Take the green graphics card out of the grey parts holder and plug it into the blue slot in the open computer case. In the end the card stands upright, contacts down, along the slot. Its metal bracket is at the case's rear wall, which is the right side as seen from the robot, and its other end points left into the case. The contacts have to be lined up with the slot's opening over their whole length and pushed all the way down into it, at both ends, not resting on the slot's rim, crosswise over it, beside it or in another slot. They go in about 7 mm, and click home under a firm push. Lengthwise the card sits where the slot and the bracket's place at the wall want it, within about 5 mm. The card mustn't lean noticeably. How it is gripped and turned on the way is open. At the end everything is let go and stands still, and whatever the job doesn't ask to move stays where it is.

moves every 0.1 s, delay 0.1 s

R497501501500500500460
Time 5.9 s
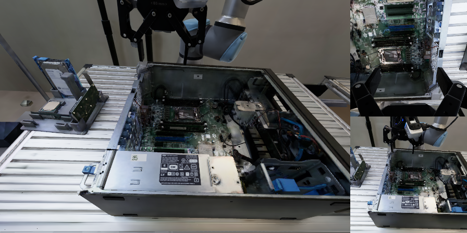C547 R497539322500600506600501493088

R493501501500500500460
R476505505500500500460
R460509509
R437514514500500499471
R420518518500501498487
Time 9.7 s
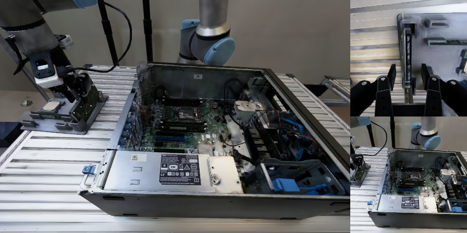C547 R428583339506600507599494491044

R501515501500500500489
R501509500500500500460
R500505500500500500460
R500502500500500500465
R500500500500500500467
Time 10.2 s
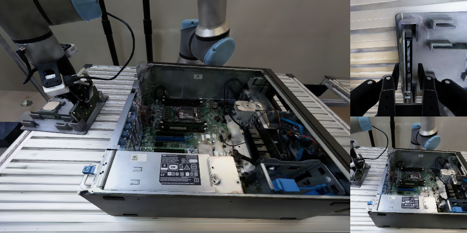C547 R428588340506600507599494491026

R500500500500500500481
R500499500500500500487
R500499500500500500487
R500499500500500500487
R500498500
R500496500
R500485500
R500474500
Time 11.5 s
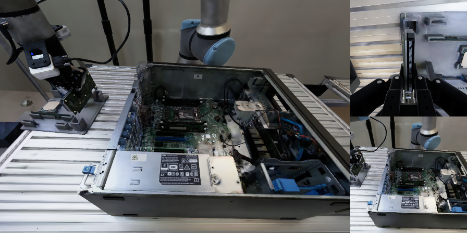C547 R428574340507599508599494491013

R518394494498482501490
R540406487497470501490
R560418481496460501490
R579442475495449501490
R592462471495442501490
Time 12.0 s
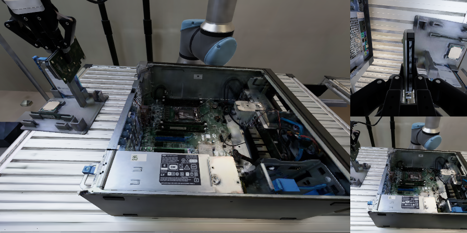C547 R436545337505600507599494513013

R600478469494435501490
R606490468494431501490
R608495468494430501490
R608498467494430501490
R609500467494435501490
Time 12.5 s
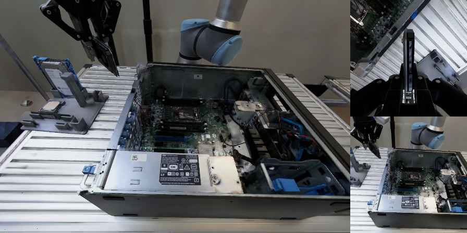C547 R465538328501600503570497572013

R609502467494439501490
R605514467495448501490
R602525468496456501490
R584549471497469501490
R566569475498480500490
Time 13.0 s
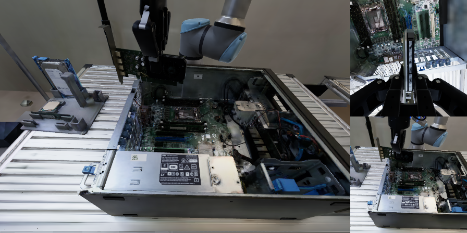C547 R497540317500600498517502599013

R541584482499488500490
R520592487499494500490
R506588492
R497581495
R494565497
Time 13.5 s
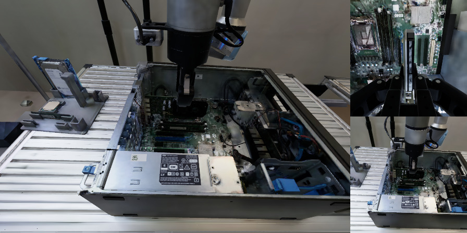C547 R508564311500600496504504600013

R494551499
R495535499
R497523500
R498513500
R499507500
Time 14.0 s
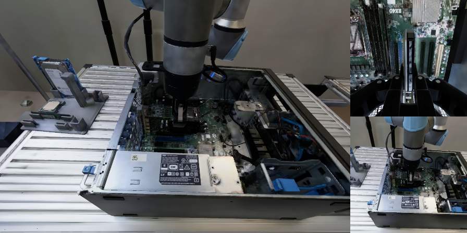C547 R507578311500600496503504600013

R499504500
R500502499
hold
hold
hold
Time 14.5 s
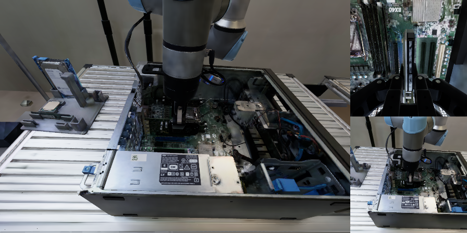C547 R507580311500600496503504600013

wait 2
R498501501
R495502501501500501490
R492504501
R489505501
R490505501
R490505500
R491506500
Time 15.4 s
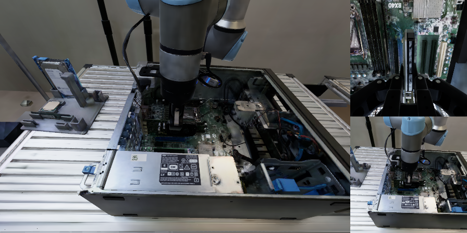C547 R505581311499600497503503600013

R492505500
R494505501
R495506501
R496505501
R497505501
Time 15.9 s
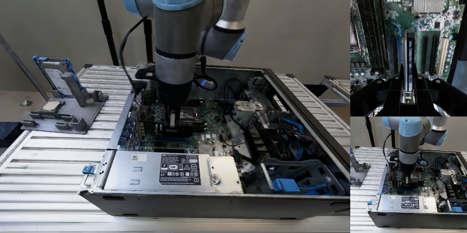C547 R503583311499600497503503600013

R498504501
R499503502
R499503500
R499502499
R499502500
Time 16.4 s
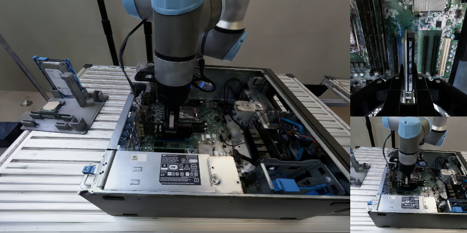C547 R503584311499600497503503600013

R499501501
R499501502
R499501501
R499501500
R499501499
R499501500
R500502500
R500502501
R500503500
R500503501
R500504501501500500490
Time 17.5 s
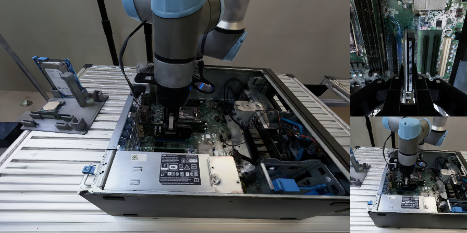C547 R502585311499600497503503600013

R500504501
R500504501502500500490
R500504501
R500503500
hold
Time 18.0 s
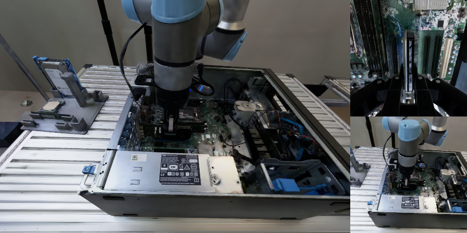C547 R502586311499600498503502600014

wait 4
R500500501
R500498501
R500498501
R500498501
hold
hold
R500499500500500500520
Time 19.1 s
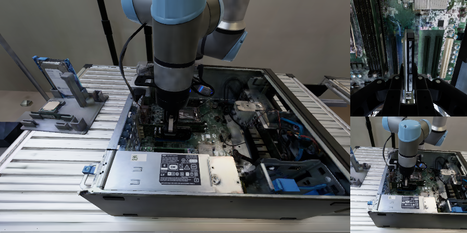C547 R502586311499600498503502600014

R500499500500500500520
R500499500500500500520
R500499500500500500520
R500495500500500500512
R500492500
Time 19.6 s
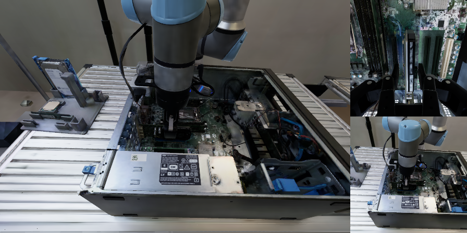C547 R502586311499600498503502600034

R499476500
R499461499
R501440499
R503423499
R509412500
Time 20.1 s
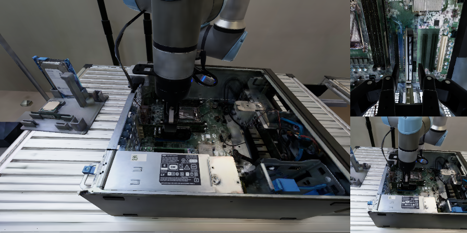C547 R502578311499600498503502600034

R515405500
R520412500
R523420501
R520440501
R515457501
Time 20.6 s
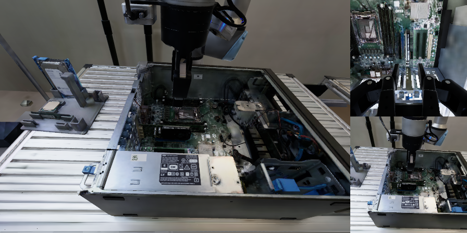C547 R506552311499600498503502600034

R510474500
R505485500
R503492500
R501496500
R500498500
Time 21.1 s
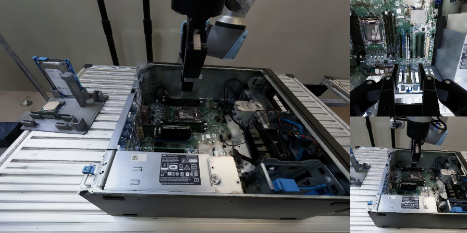C547 R510544311499600498503502600034

hold
hold
hold
hold
hold
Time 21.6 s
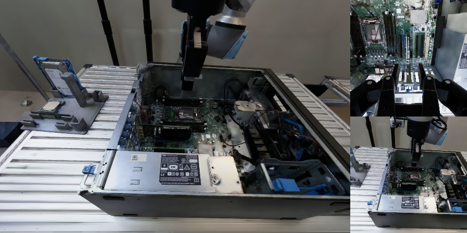C547 R510543311499600498503502600034

hold
hold
hold
hold
hold
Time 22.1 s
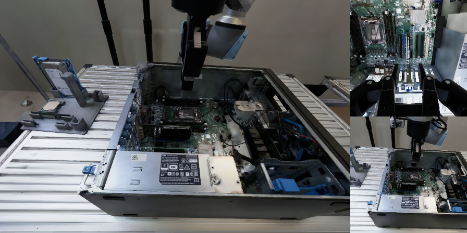C547 R510543311499600498503502600034

hold
hold
hold
hold
hold
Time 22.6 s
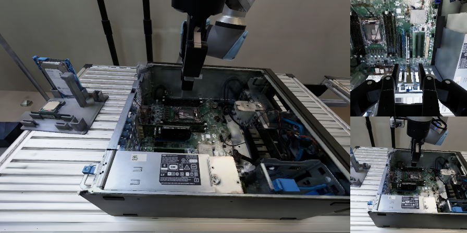C547 R510543311499600498503502600034

done
